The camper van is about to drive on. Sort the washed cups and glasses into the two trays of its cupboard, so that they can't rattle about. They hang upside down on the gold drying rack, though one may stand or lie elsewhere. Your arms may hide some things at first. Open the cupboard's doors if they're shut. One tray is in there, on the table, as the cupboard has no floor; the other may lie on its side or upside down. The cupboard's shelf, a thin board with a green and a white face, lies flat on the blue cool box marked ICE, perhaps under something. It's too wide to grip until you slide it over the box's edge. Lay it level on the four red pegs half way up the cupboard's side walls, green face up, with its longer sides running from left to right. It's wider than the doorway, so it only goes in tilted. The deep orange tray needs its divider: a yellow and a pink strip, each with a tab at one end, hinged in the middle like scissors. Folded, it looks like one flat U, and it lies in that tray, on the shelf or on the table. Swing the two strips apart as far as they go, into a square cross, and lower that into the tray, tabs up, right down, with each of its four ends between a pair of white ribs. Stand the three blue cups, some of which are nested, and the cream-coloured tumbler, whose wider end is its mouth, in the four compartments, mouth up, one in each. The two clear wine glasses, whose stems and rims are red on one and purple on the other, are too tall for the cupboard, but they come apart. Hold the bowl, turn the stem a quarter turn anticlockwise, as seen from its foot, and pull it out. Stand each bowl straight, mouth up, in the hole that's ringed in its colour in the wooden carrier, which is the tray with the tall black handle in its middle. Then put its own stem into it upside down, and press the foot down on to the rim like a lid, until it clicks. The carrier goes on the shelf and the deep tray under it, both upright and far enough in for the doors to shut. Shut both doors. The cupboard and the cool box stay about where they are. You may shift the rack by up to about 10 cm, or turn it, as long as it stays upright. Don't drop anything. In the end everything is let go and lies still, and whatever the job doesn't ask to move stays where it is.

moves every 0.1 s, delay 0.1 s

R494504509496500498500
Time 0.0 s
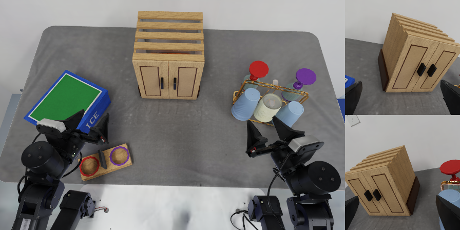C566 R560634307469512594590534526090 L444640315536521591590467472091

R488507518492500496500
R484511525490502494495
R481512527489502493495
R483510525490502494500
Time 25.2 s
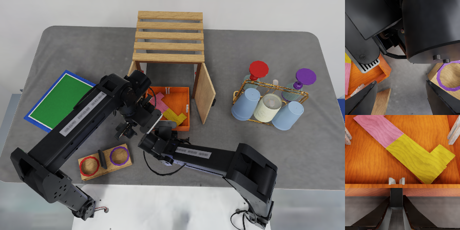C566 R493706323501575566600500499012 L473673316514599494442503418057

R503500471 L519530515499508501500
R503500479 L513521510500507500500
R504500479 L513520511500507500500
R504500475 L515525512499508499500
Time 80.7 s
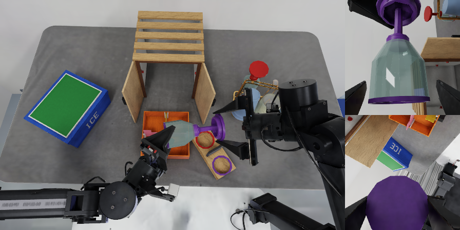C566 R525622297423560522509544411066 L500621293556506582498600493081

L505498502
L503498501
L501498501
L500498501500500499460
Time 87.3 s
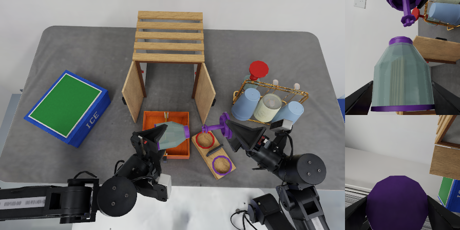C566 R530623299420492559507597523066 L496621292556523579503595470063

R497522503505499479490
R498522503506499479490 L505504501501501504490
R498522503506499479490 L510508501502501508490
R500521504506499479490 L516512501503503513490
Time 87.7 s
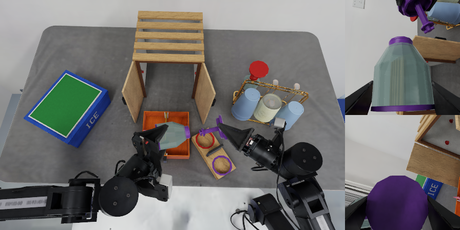C566 R529631300419510558532591528066 L497622292555525579499596471063

R502521505506499478490 L518513501503504515490
R503521505506499478490 L520515501504505517490
R504521505506498479490 L522517501504505519490
R505520505506498479490 L522518501504505520490
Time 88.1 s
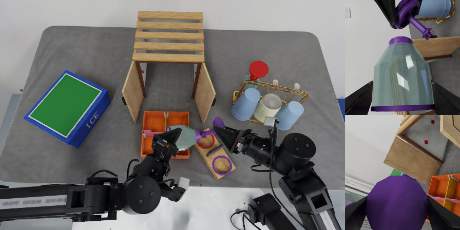C566 R530638302424528558554578533066 L505628293553532578477594477063

R506519505506498479490 L520518501504505520490
R508518505506498479490 L518519500503506520490
R509517506505497479490 L518520500503506520490
R510517506505497479490 L517521498503507520490
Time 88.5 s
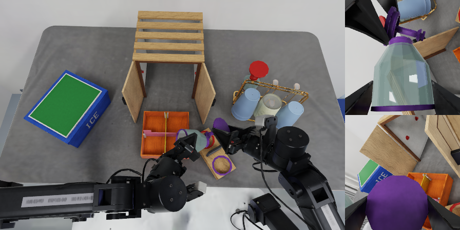C566 R533644304432544559571559538066 L512636293549542577452586484063

R511517506505497479490 L517522497504507520490
R512516505504496479490 L517523495504507519490
R512516506504496479490 L517524494504507519490
R513516506504496479490 L518525493504507520490
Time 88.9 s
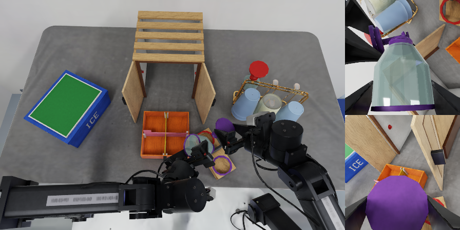C566 R538650306443558559582538543066 L518645291544549575431572493063

R514515506504496479490 L518526493504508520490
R513513506504496480490 L519528494504508520490
R513512506503496481490 L521528494505508520490
R511510505503496484490 L524528496504508520490
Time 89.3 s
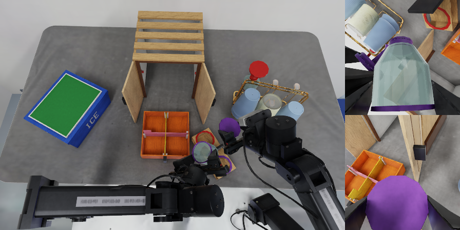C566 R542655308456567559587517546066 L525654289539555574418557502063

R509509504502497487490 L524527499504508520490
R504505502501498492490 L525527502503509520490
R501502501501499497490 L525528504503509520490
L523530506502509520490
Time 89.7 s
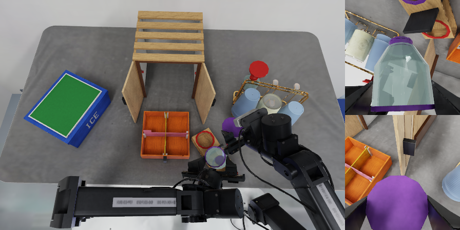C566 R545657310464572559587503549066 L536664288533560573407533515063

L519530506501509519490
L512522504500507515490
L508520502500506513490
L507519501501505511490
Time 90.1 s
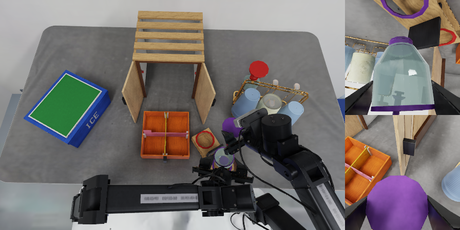C566 R545657310464572560587503549066 L543672290529564571404517523063

L506521501500505511490
L505518502500504510490
L502512502500503507490
L501511501500502507490
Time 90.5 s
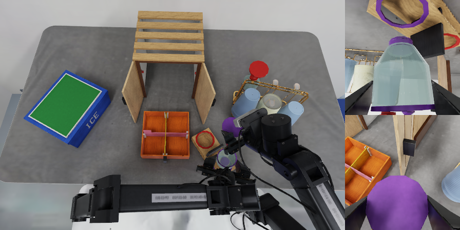C566 R545657310464572560587503549066 L545677290526566571404508528063

L501512500500502507490
L501514500500502507490
L501513500500503507490
L502512500500503506490
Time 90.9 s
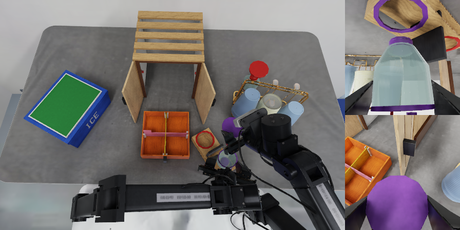C566 R545657310464572560587503549066 L546680290524566571405503530063

L501511500499502505490
L500508501499501504490
L499506501499501504490
L498506501500501504490
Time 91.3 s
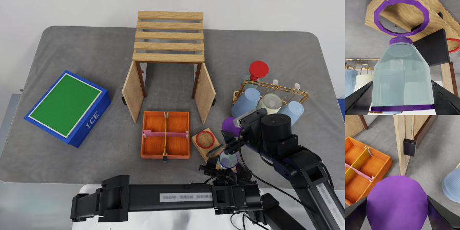C566 R545657310464572560587503549066 L547681290524567570405502531063

L498507500500501503490
L498507500500501503490
L498505500
L499503500
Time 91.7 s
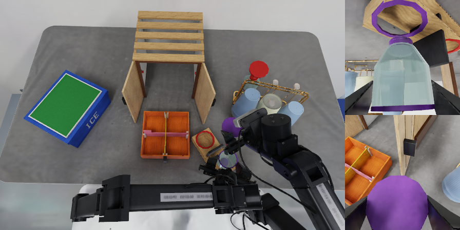C566 R545657310464572560587503549066 L546682290523567570405500531063

L499502500
hold
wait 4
R503502497500496500490 L501505499
R506504494500492500490 L502510499
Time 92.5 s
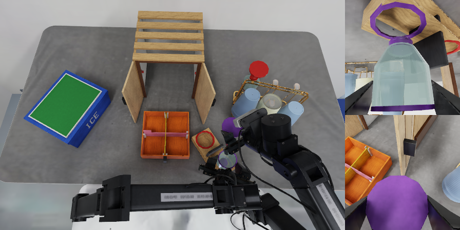C566 R546658310463572559586503550066 L546683290522568570405499532063

R509507490500487501490 L503515498
R510510487500483501490 L504517498
R509512484501480502490 L504517498
R509513482502478502490 L503517498
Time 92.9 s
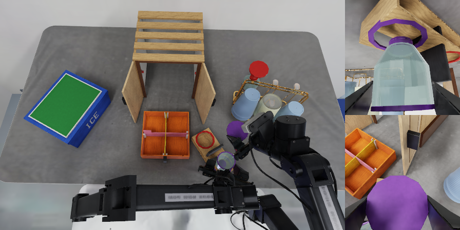C566 R551661306452570553577504564066 L546690290522568570405498532063

R508514481503478503490 L503514498
R506515480503477504490 L503512498
R505515479503477505490 L503508498
R505515478504478505490 L503506498
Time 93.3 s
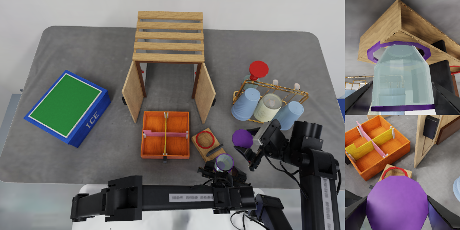C566 R555667301438567541559505581066 L546695290522568570405498532063

R504514478504479506490 L502504499
R502513479504480506490 L502503499
R501509482504483506490 L502501499
R500506484504487506490 L502500499
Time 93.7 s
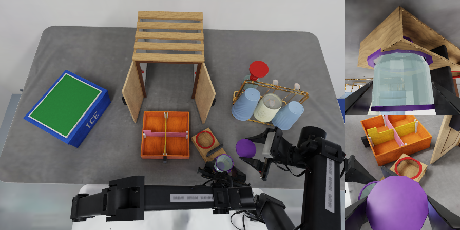C566 R558673296429563530540503591066 L546696290522568570405498532063

R497501489502493505490 L502500499500500499514
R496497494500497504490 L502500499500500499512
R496496496499499503490 L501500499500500499509
R496496496498500504490
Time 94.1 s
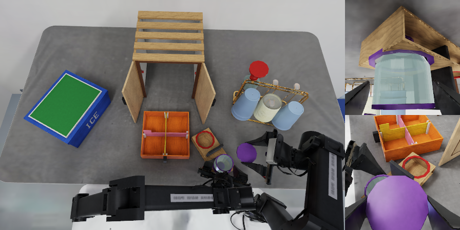C566 R559675293425561525531500595066 L547696290523568570405499532074

R496496496497501504490
R496496496497501504490
R497497498498501503490
R498498499
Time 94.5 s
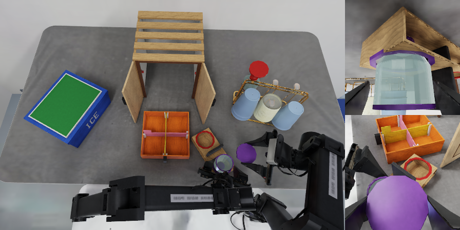C566 R558674292423560524531502595066 L547696290523568570405499532074

L499493498
L499487497
L495475494
L491466494
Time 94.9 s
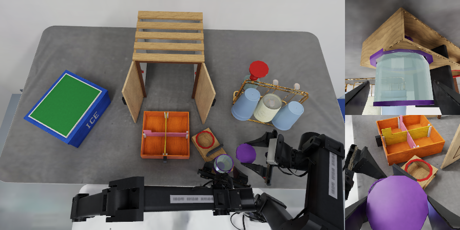C566 R558674292423559524532502595066 L546693288522568570405498532074

L485463495500500501500
L481464496
L482469497
L481470499
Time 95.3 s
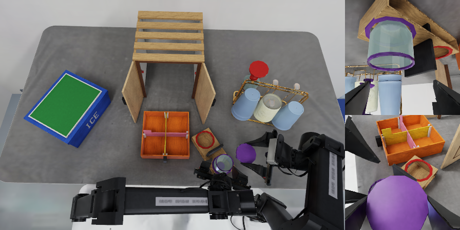C566 R558674292423559524532502595066 L541680287522568570405498532074

L478469500
L476466501
L484477501
L484480501
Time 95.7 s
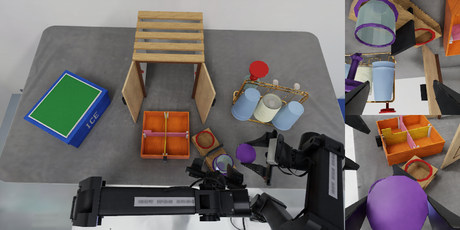C566 R558674292423559524532502595066 L534670287523568570405498532074

L484479502
L483476502
L486480502
L490486502
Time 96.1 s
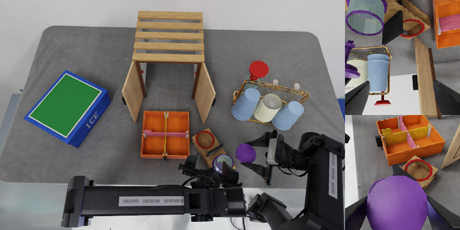C566 R558674292423559524532502595066 L529662287522568570405498532074

L491488502
L492489501
L492489501
L493490501
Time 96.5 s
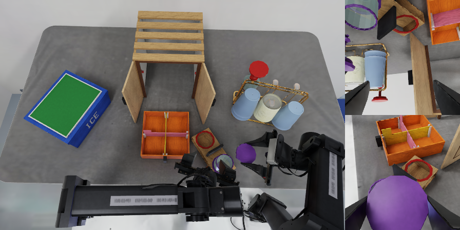C566 R558674292423559524532502595066 L526659287522568570405498532074

L493491501
L494491501
L494491501
L495493501
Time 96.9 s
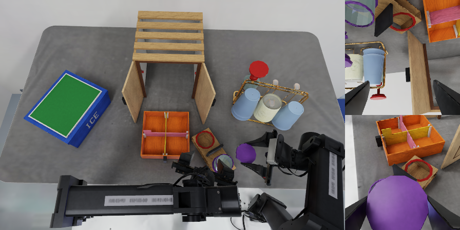C566 R558674292423559524532502595066 L524656287522568570405497532074

L496494501
L498496501
L498497501
L498497501
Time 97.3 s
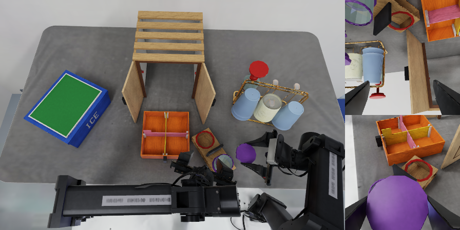C566 R558674292423559524532502595066 L524656287522568570405497532074

L498497501
L499498500
hold
hold
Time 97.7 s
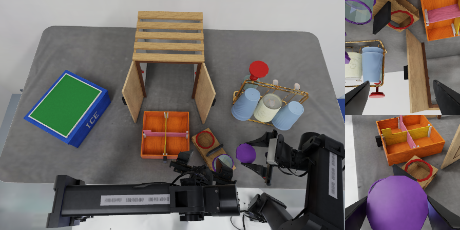C566 R558674292423559524532502595066 L524655288522568570405498532074

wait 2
R493501498499500498490
R487501496498499496490
R481503495497500494490
R478505494496500492490
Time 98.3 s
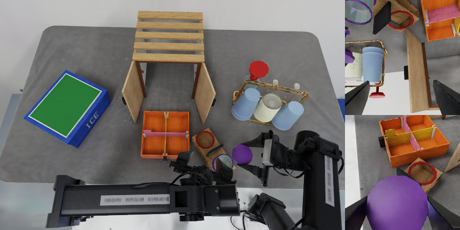C566 R552674291424562522529502596066 L524655287522568570405498532074

R481510496496501491490
R485514499496502492490
R492522502497503494490
R496526504499503496490
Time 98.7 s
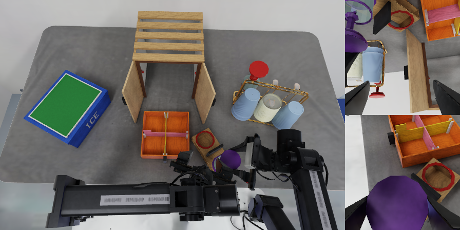C566 R545678287429568516527505596066 L524655287522568570405498532074

R500526505501502497490
R502523506503502498490
R503518506503502498490
R503514506503501498490
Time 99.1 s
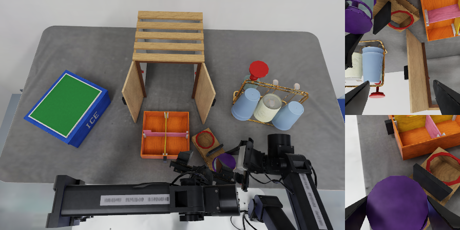C566 R544688287430569516529507596066 L524655287522568570405498532074

R503511506503501498490
R502509506502501498490
R503508506502501498490
R505511506503501496490
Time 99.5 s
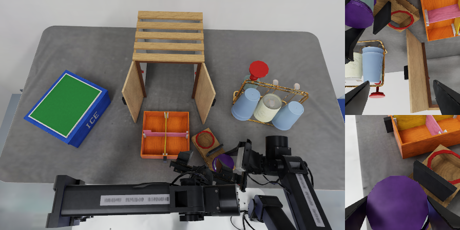C566 R543689287427567516528508596066 L524655287522568570405498532074

R507512506503501495490
R508513506502501493490
R509513506502501492490
R509513505502501492490
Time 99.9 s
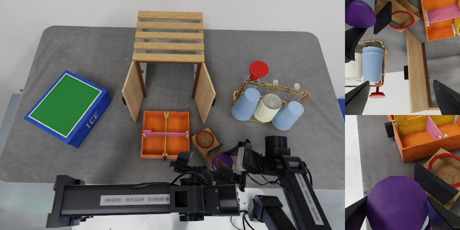C566 R542689287426565516528508596066 L524655287522568570405498532074

R510513505502502492514
R510513505502502491513
R510512505502501492509
R506506504502501495500
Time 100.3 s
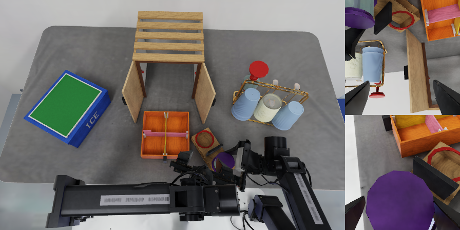C566 R544692288429569517529506595077 L524655287522568570405498532074

R503503503
hold
hold
hold
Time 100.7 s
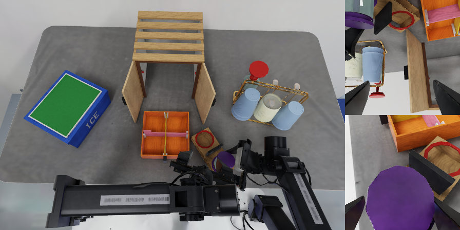C566 R545693288431570518529504595077 L524655287522568570405498532074

R500493500
R500486500502500500500
R500481499503500500500
R501481497
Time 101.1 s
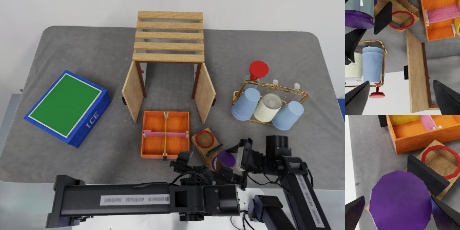C566 R545690289432570520530501595077 L524655287522568570405498532074

R501486497501500500478
R500491497501499500478
R500497498501499500461
R500501499500499500471
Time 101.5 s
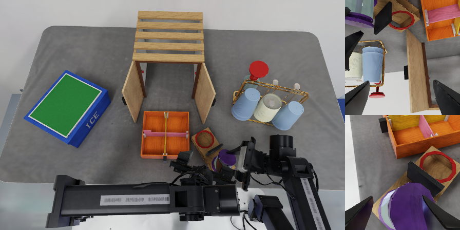C566 R545685288432570522530500595044 L524655287522568570405498532074

R499503499500500500467
R499504499501500501480
R499504500501499501490
R500505499499499500494
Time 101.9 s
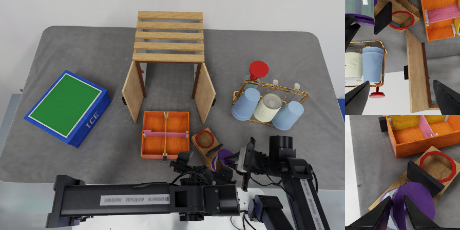C566 R545686288432570522530499595015 L524655287522568570405498532074

R500507499499500499495
R501509498499500499495
R502510498499500498504
R504511498498501497500
